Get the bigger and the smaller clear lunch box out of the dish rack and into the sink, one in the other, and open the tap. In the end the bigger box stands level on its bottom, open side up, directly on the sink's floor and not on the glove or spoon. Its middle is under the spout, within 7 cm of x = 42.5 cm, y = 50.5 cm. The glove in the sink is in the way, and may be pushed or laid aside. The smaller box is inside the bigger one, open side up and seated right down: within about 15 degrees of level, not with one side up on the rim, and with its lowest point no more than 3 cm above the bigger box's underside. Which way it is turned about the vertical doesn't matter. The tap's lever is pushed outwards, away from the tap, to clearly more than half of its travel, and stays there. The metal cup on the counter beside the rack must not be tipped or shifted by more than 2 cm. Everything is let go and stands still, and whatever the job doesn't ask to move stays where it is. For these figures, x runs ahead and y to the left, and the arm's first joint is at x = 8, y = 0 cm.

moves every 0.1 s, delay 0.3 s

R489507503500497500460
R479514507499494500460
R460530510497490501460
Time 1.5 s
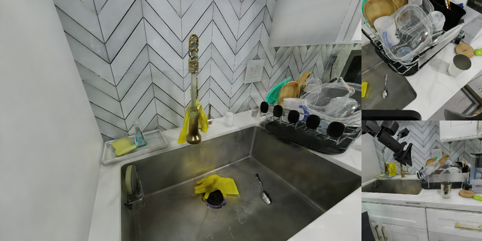C526 R637537309519565574596501474073

R446547510494486501462
R437560510492485501484
R437563510491485501500
R438568510490486500500
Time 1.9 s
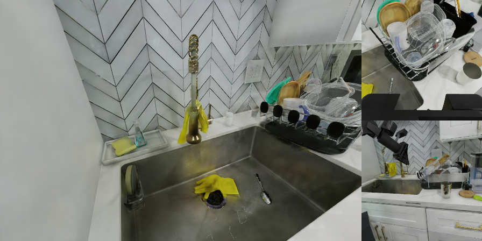C526 R629537314513561578599501483008

R439572508489486500500
R441574506488486499500
R442575504488486498500
R444577501489486498500
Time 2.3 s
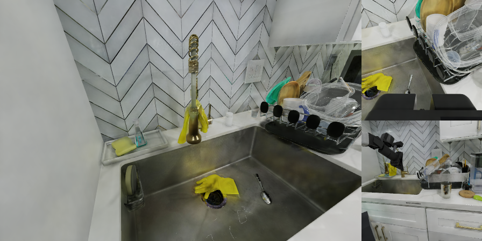C526 R606550322495561579600502504000

R445579498490487497500
R448581494489487496500
R449583493489487496500
R452584491489487496500
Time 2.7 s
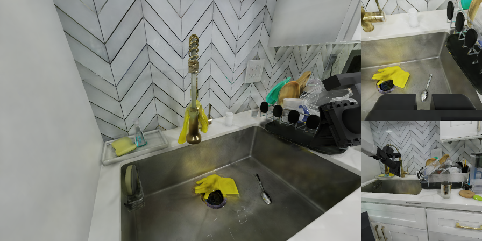C526 R584567329481563576597502522000

R453582492490487496500
R452578493492487496500
R449572498494487497500
R449567499495486497500
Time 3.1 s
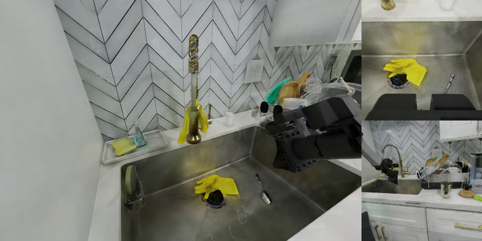C526 R565589331472567568593502537000

R452565498495486497500
R461558496496488497500
R467552495496489498500
R478541494496492498500
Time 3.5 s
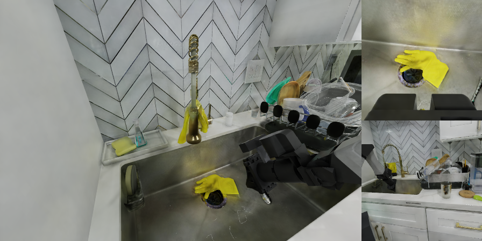C526 R548611333465571561588502548000

R484533494497493498500
R492523492497495498500
R496519492498496498500
R499516491497497498500
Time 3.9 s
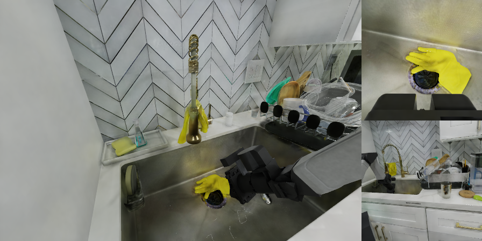C526 R537623334460572556583502556000

R500517490497498497500
R501518489497498497500
R502519489497498497500
R503517490497498497500
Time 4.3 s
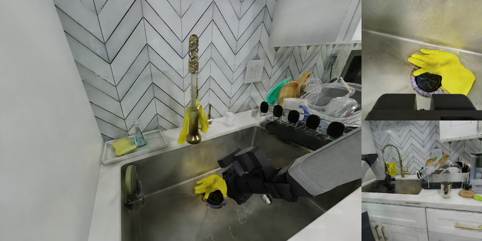C526 R535624335458571556582502557000

R503511493498499498500
R502504497
R501501498
R501501498
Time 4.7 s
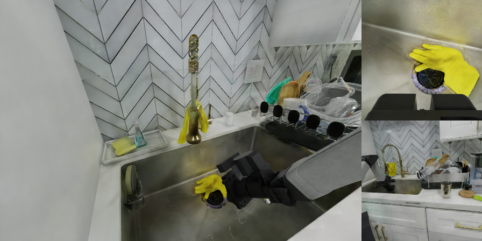C526 R535628333459573554581502558000

R501501498
R501501498
R501501498
R501501498
R501501498
R501501498
R501501498
R501501498
R491506505501499501500
R480511511502499502500
R460520525505497505500
R443522537509497507500
R435520543511497509500
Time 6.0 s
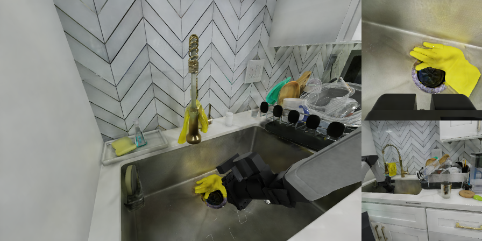C526 R534631332459574553580502559000

R435519543511497509500
R449518539509498508500
R464519533507500506500
R485518525503501503500
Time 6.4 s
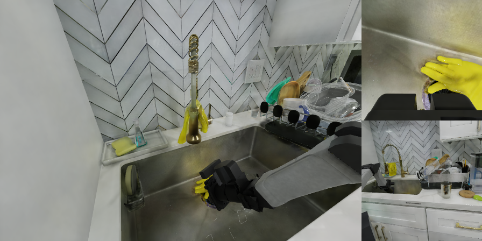C526 R518640342452567556577502564000

R498517520
R512509521499504500500
R522501526498506499500
R531495533497508498500
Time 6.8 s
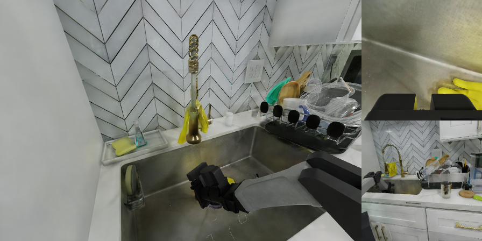C526 R507649349448562559576502565000

R538495536497510498500
R540496535498510498500
R537496532499509498500
R536496530500509499500
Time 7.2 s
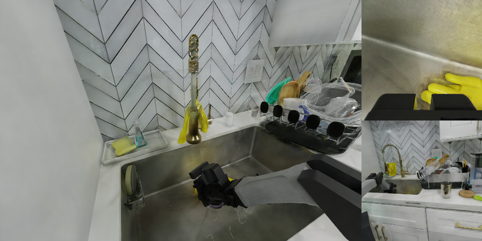C526 R512652353452567557578503563000

R536496531501509500500
R533496528501508500500
R529496525501507500500
R518496519502505500500
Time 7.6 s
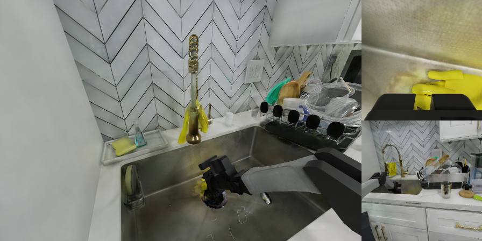C526 R524652360459570558583503556000

R509496513502503500500
R504497510
R503497509
R502496509
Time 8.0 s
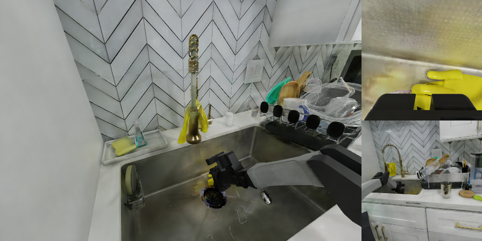C526 R532651365462571560586503551000

R503497509
R503497508
R503498506
R504499504
R504500503
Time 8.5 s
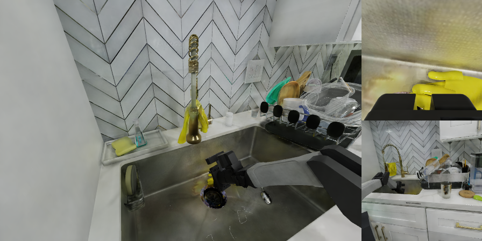C526 R532651366462570560586503551000

R503500502
hold
hold
hold
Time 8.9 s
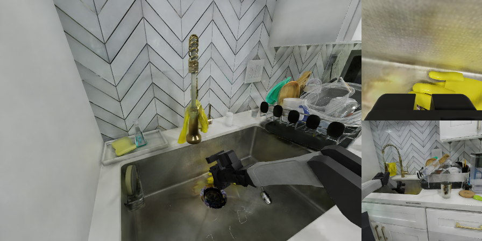C526 R532651367462570561586503550000

hold
R493468509504500503540
R486437518509500505540
R489412512510500506536
R491388508512501508514
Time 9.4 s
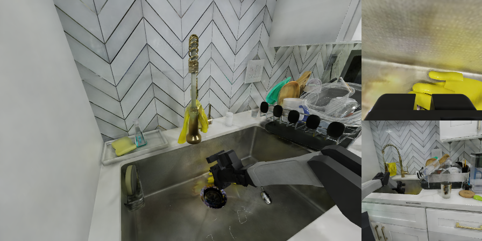C526 R533651367463570561587502550004

R505387495511502507500
R521401482508503505500
R539424469502506503500
R552441463499508502500
